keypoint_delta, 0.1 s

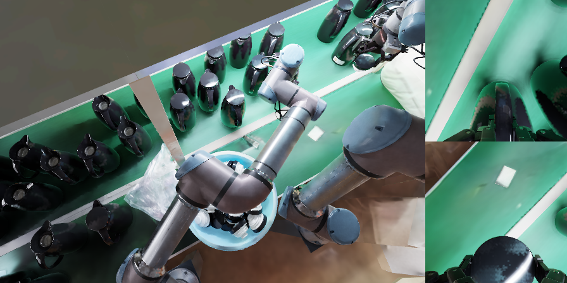R 608 721 597, 0 100 0, -95 0 32, 78. L 319 862 594, 20 93 30, -84 0 54, 19. Camera 1016, 0 94 34, 100 0 0

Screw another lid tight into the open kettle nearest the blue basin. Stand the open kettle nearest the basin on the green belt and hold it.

R478502509484500507518500495 L498500497491498510515498495
